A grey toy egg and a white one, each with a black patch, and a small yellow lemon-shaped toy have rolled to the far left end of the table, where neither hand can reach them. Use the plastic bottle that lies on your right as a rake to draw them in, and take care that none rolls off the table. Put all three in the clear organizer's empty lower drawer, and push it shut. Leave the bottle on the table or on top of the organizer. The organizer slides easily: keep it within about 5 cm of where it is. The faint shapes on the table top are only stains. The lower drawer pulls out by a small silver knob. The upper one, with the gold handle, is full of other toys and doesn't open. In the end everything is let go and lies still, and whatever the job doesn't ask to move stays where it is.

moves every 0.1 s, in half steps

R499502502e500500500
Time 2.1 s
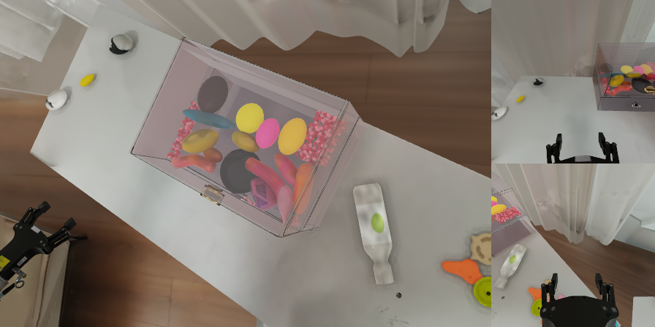C567 R559653233476558578595499530070e522627124 L343654250535560572590500456069e353613131

R494506508e502498499
R488514518500502500500e504498499
R479522524498502501500e505496497
R470530528496502501500e507494496
R463536532497502503500e509492496
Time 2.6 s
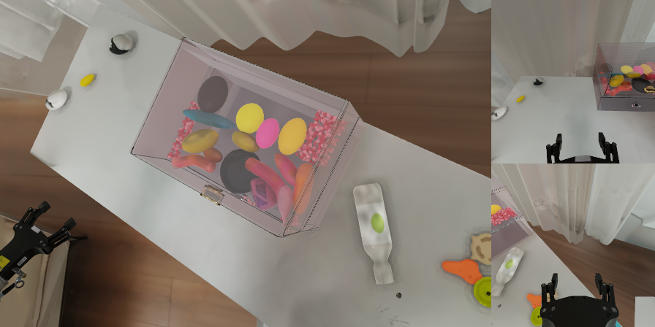C567 R555659239478559578596500527070e523626123 L343654250535560572590500456069e353613131

R453542533495504503500e509492496
R446548531492504502500e509490494
R437552527492504502500e509490494
R429556521492504502500e511488493
R421560512490504503500e511488493
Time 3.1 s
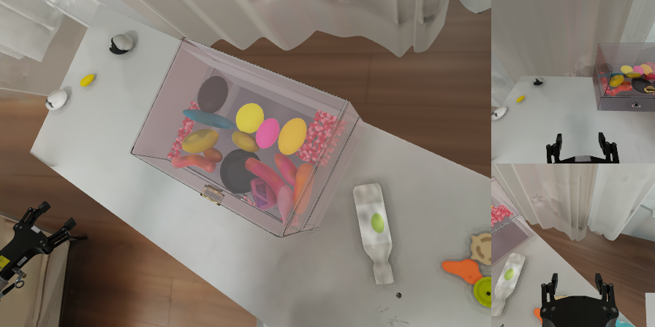C567 R543670246481562576597502522070e525624122 L343654250535560572590500456069e353613131

R416562503488504501500e513488495
R414562494486504502500e513488495
R409560482484504502500e513486495
R408558470484504500500e511486493
R409554460483502498500e511486493
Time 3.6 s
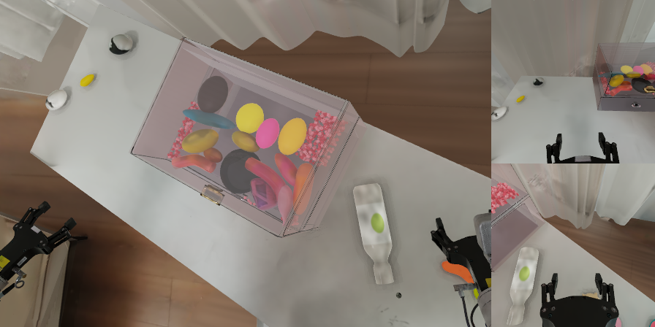C567 R521687243486572568599504515070e528621121 L343654250535560572590500456069e353613131

R411548451481502499500e511486493
R415542444481502499500e511486495
R420534438483500496500e511486493
R427528434483500496500e511486495
R432522435483500498500e509488496
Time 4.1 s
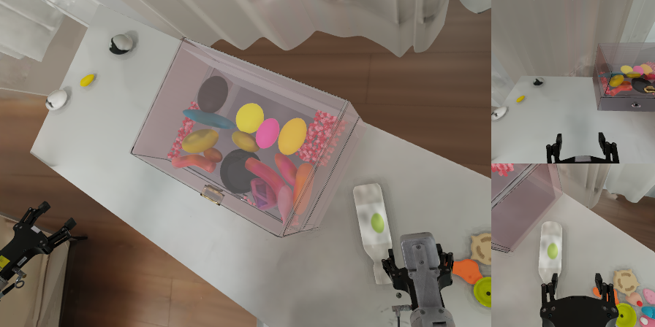C567 R502696229491582556599503512070e531618120 L343654250535560572590500456069e353613131

R440518437484498496500e509488496
R450512443486498495500e507490496
R460506448489498497500e507490496
R469504459491498498500e505490497
R477504467493498498500e503492497
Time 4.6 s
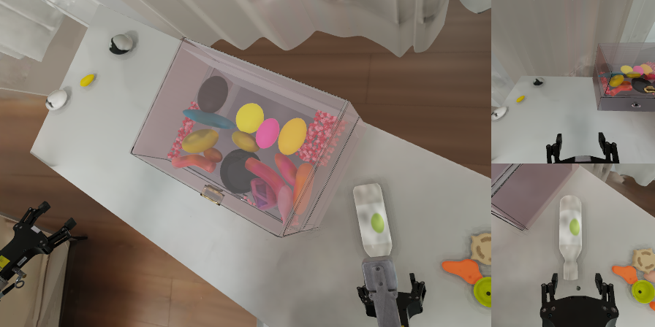C567 R492698217493588548599501512070e532616119 L343654250535560572590500456069e353613131

R487502481e504496499
R494500491e502496499
hold
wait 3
R499510502500500500484
R498522507500498500484
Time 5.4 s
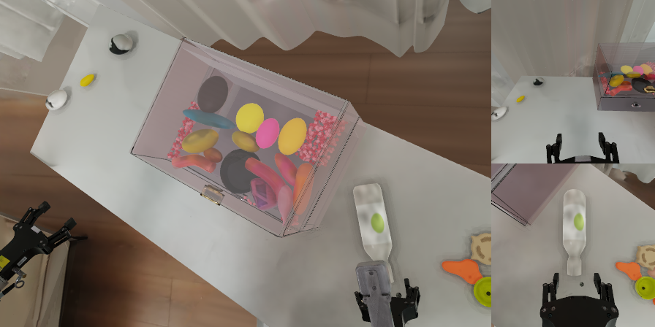C567 R490700215494588546599500513061e532616119 L343654250535560572590500456069e353613131

R495528512500500500489
R495528514
R493526514
R497516511
R497516511
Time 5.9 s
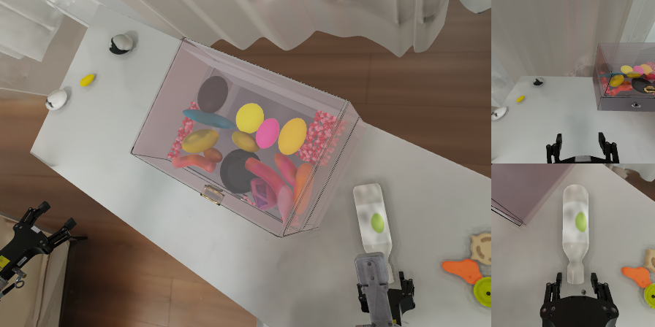C567 R489705217494589546599500513055e531620122 L343654250535560572590500456069e353613131

R496522516
R496526517
R496522517
R498512509500498500460
R497502505500498500460
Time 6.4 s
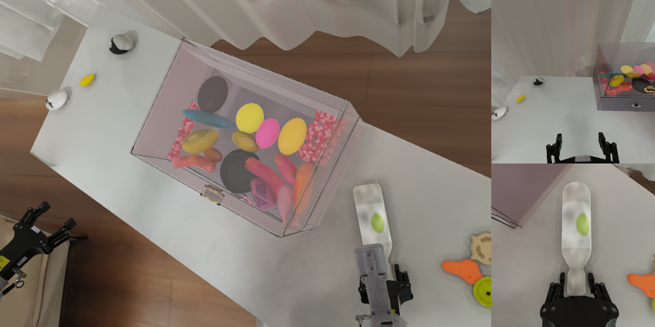C567 R489710220494589546599500513043e530624124 L343654250535560572590500456069e353613131

R499500502500500500460
R499500502500500500474
R501500502500500500474
R501500502500500500475
R498480499501492502490
R497458495501484502490
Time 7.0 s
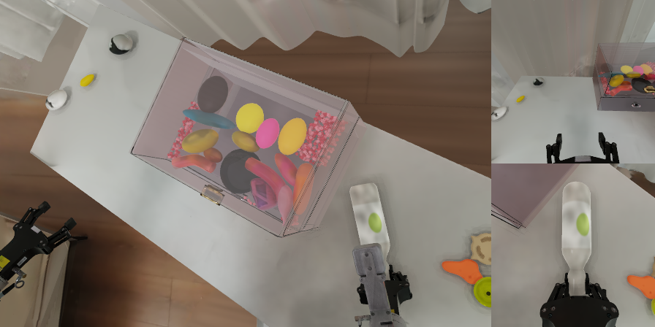C567 R488708220491588546599501517026e531623125 L343654250535560572590500456069e353613131

R494446485502480501490
R490444478502480501490
R494468483500488500490
R498490492
hold
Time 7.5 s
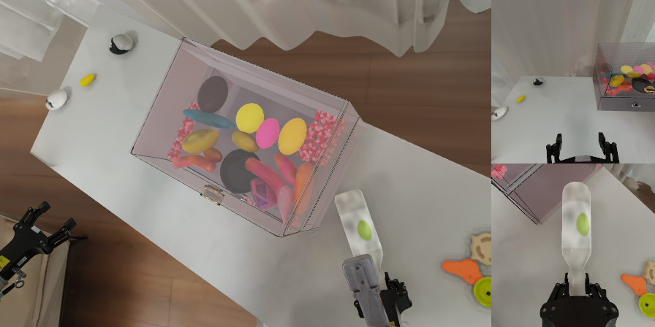C567 R487699217486588546596501527026e540616124 L343654250535560572590500456069e353613131

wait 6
R499510465498492494490e515480496
R490520389498474486490e551434491
R474518321496460486490e576398497
R470510328492464494490e565410504
R484504405491482498490e530456505
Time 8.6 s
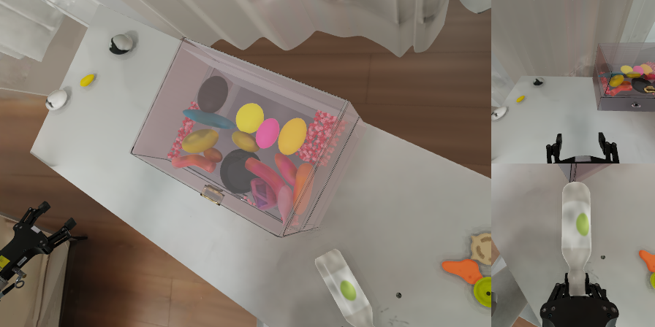C567 R483701192484589543588493547026e550602123 L343654250535560572590500456069e353613131

R497500472
hold
hold
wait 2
R492500508501494502490
R481500515501486502490
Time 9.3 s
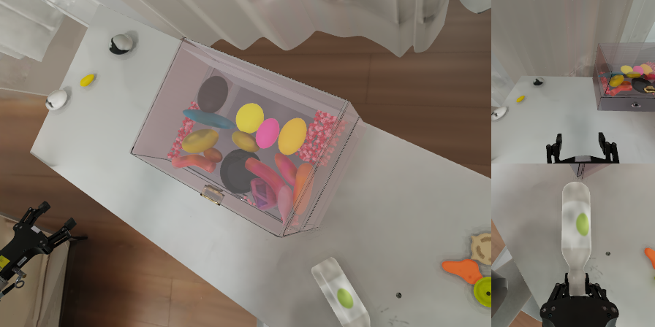C567 R482702188483590540587495550026e551601124 L343654250535560572590500456069e353613131

R484500519502490501490
R482500519503490503490
R478500518501486504490
R479500522502482501490
R478498526503484503490
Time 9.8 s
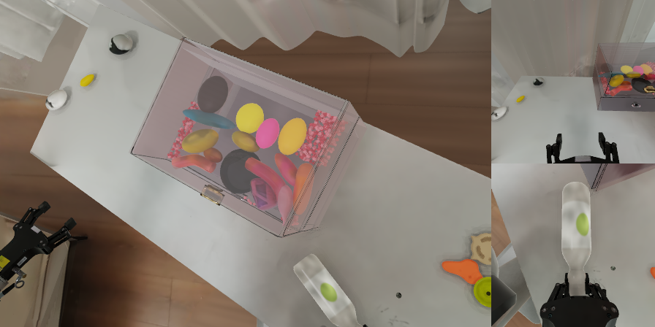C567 R477702192475589538579496561026e552606129 L343654250535560572590500456069e353613131

R479498522501486504490
R481498522503486503490
R477498523503484503490
R477500523501484502490
R478500526502484501490
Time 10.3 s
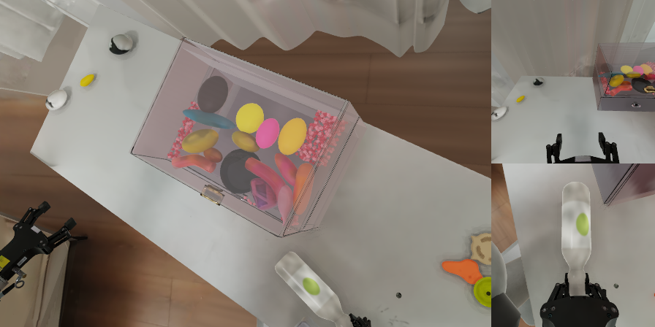C567 R471701197468588535570497571026e554611134 L343654250535560572590500456069e353613131

R481500523503488503490
R481500522501486504490
R478500520501484502490
R478500526502484501490
R477500524503484503490
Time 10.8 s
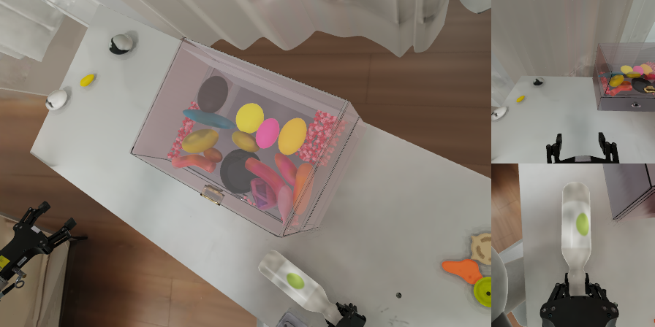C567 R466702201461587530560499580026e554617141 L343654250535560572590500456069e353613131

R481498523503486503490
R483498521502486501490
R479500522501486502490
R475500525501484504490
R476498527503484503490
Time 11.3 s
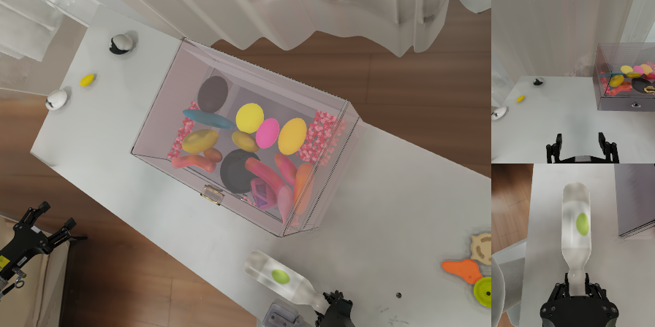C567 R460702205456586525548500587026e554622148 L343654250535560572590500456069e353613131

R481498523503486503490
R479498522503486503490
R477500523503486503490
R475498525501486504490
R477498524501486504490
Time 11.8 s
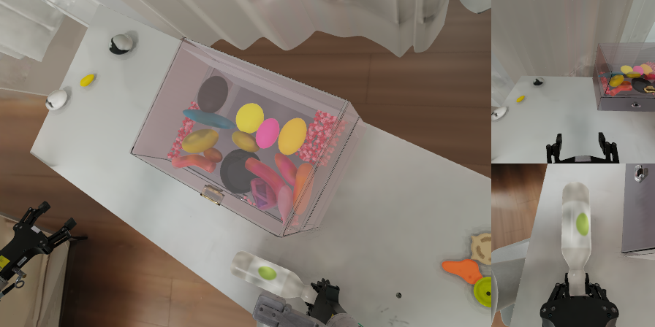C567 R456702209451585520538501593026e554625155 L343654250535560572590500456069e353613131

R479498524503486503490
R488498516502492501490
R487498514502494501490
R485498512501490502490
R483498515501490502490
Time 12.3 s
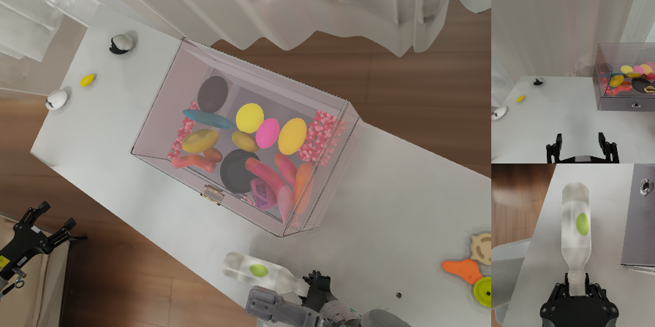C567 R452702212448584515529500596026e553628162 L343654250535560572590500456069e353613131

R486498516502492501490
R487498512501492502490
R487498512501492502490
R487498514501494502490
R488498511501494504490
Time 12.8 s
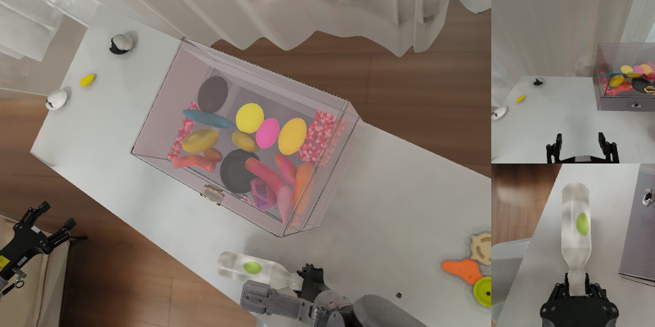C567 R449702215446583512523500597026e551630166 L343654250535560572590500456069e353613131

R490498509501494504490
R493500506501494502490
R493498506
R492498508500496500490
R491498506500496500490
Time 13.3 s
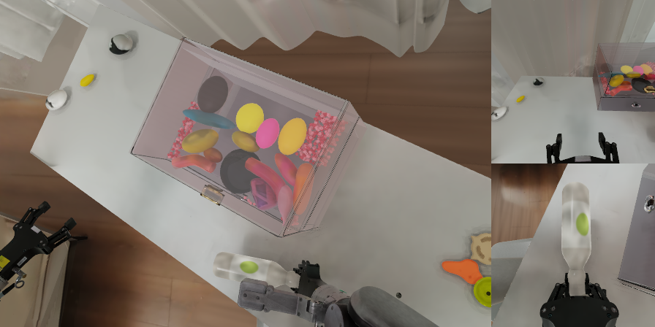C567 R448702216445583510519500598026e551631169 L343654250535560572590500456069e353613131

R492498508502496501490
R491500506501494502490
R491500506
R490498509501496502490
R491498506501494502490
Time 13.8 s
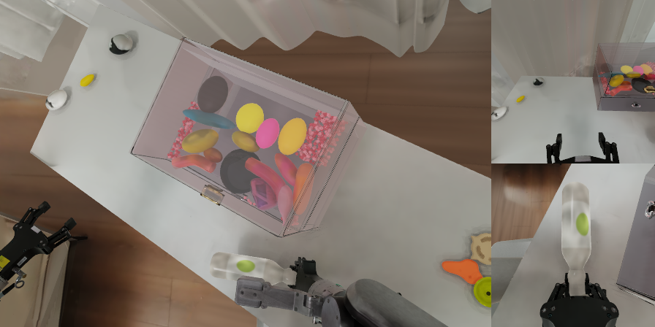C567 R446702217444582508515500599025e550631171 L343654250535560572590500456069e353613131

R492498508
R494498508
R495498503
hold
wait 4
L509504502500504500500e497502503
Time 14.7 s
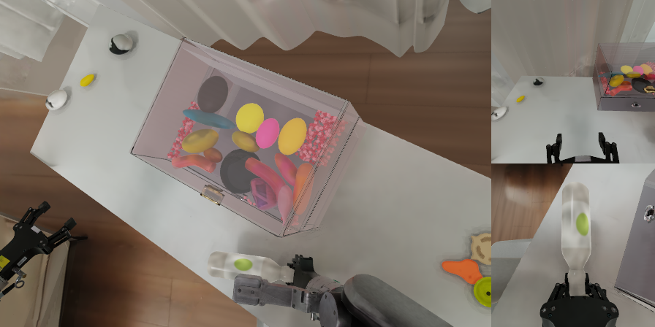C567 R445701218443582508514500599025e550632172 L343654250535560572590501455069e352613132

L535514509498514501500e490504511
L572528516499526502500e479508524
L608538517497540503500e472510534
L633548511495552505500e464512544
L648550499498560507500e460512552
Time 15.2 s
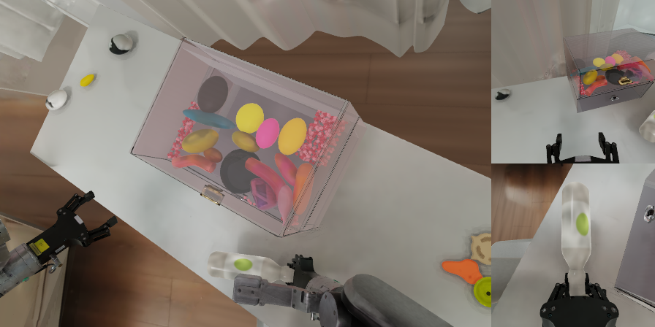C567 R445701218443582508514500599025e550632173 L366663252553564555571502429069e346615139

L652554479496564507500e459508556
L646556458494568510500e456504561
L631556439495570514500e456500563
L608556424496568516500e460496560
L584552418495564514500e465492557
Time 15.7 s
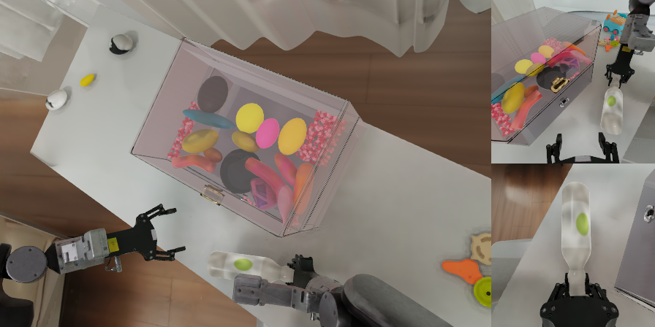C567 R445701218443582508514500599025e550632173 L398678238567573515518503402069e336615152

L559546418493556514500e469490549
L535540427495546514500e476490541
L520528441496536509500e483490529
L509516463497522505500e490494517
L503506487501508502500e496496507
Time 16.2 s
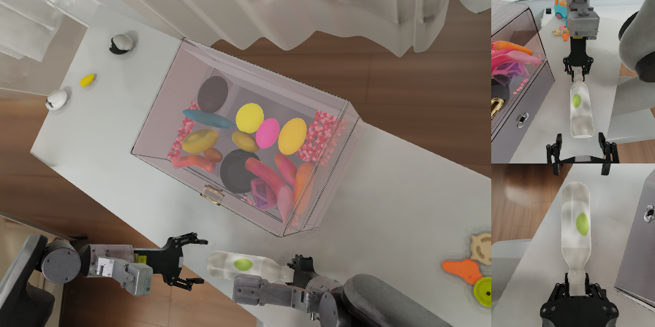C567 R445701218443582508514500599025e550632173 L405686224562578492487500401069e331613161

hold
hold
hold
hold
L509508496
L516516492499500502500
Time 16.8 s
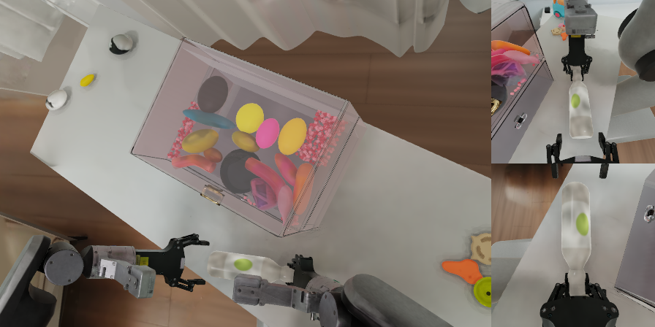C567 R445701218443582508514500599025e550632173 L406688223561579492486500401069e331613161

L520520491e489492520
L521518493501498502500e485488522
L510518491
L515516494
L516520500
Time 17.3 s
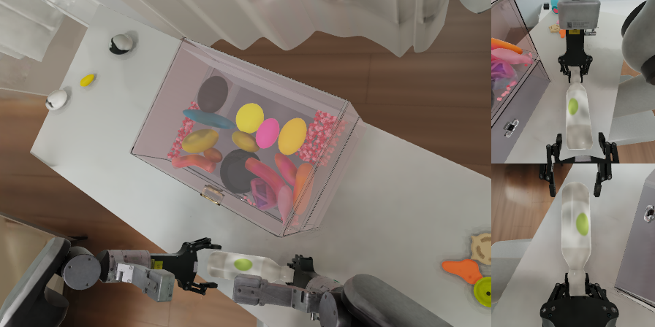C567 R445701218443582508514500599025e550632173 L410692221560580492487500401069e330613164

L518524499e504512514
L516520500e502508516
L506512500500500500460
L501504502500500500460
L501500502500500500460
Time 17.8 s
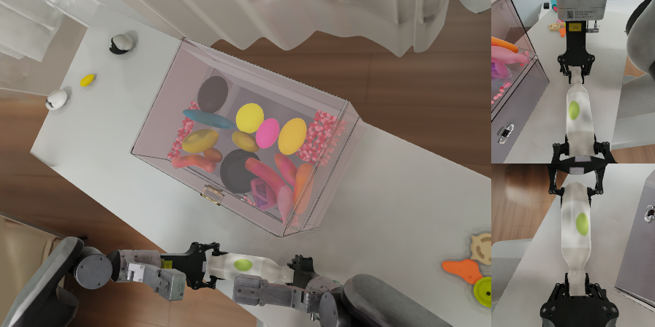C567 R445701218443582508513500599025e550632173 L413695221560580492487500401038e331615165

L501500502500500500462
L500500500500500500464
L500500500500500500464
L500500500500500500464
R500500500500498500540
R500500500500498500540
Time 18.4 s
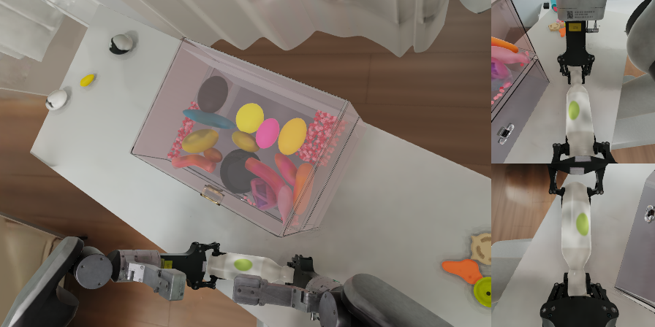C567 R445701218443582507513500599040e550632173 L413695221560580492487500401037e331615165

R500500500500500500539
R499500498500500500519
R499500498500500500506
hold
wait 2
R523480486501500510500 L484480502
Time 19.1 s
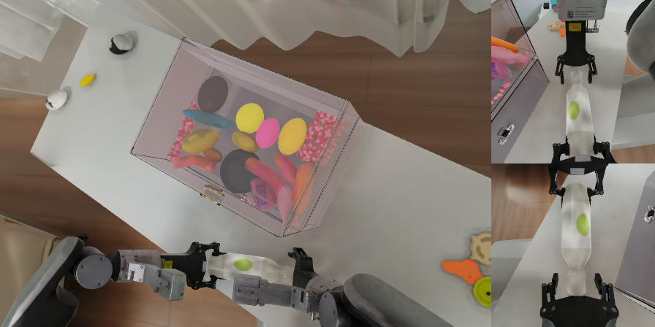C567 R445700218442581508513500599068e551630172 L412695221560579492487500401037e331614165

R549460473504500522500 L466460505
R571458465504500522500 L454452506
R572460461501500520500 L453454504
R570458461501500520500 L453454504
R570458461501500520500 L455454503e470432506
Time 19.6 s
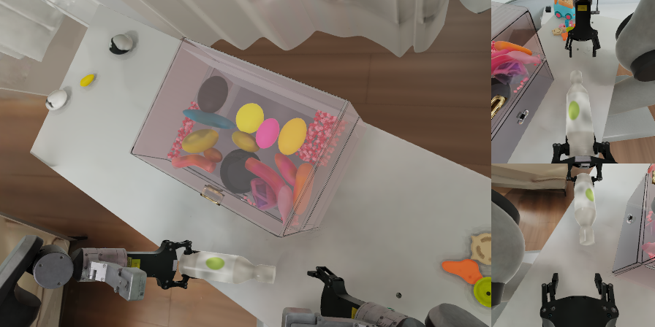C567 R459687210425565510513499599068e567610163 L402682223561579493488500401037e325603164

R545480474501500510500 L471474501e480454509
R522502488 L487494497
hold
hold
hold
L470512528504498509490e499500511
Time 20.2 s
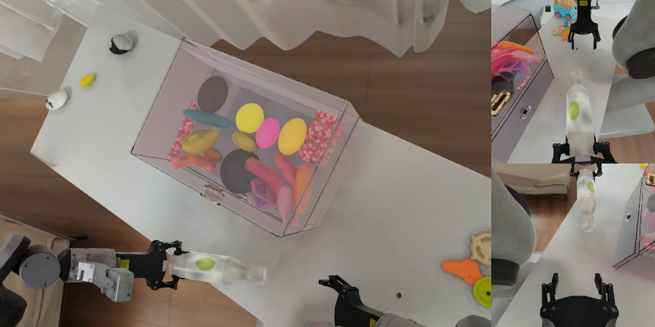C567 R463686208423563510513500599068e570602163 L399681224559580493487500401037e322598166

L390536603519494534490e493500531
L292540684536488561490e491498552
L234504724543480571490e488490559
L333484638526486543490e493492537
L355462612521486534490e495490530
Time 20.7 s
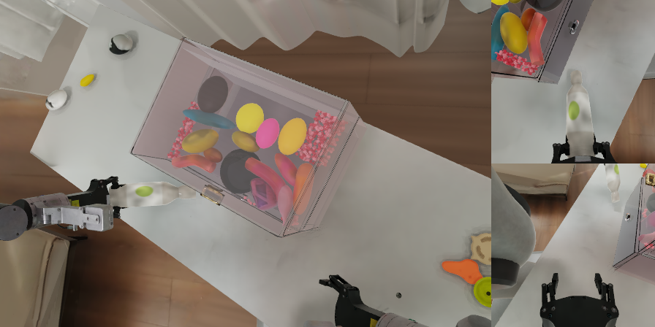C567 R463686208423563510513499599068e570602163 L354684261519596520493521403037e321597175

L365464593519486532490e496490526
L418472558513490519490e498492515
L483492515
hold
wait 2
L490500511502496499490e501504502
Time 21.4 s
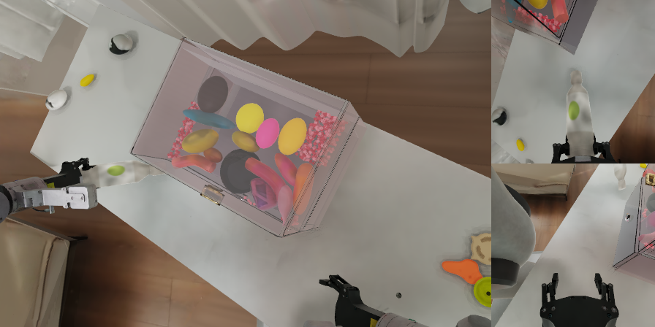C567 R463686208423563510513499599068e570602163 L340680270507596527496527404037e320596178

L466498538511488501490e505518503
L436496570522476505490e514538505
L409498594530466505490e521556509
L393500606536460503490e530570519
L387504612538454505490e540578533
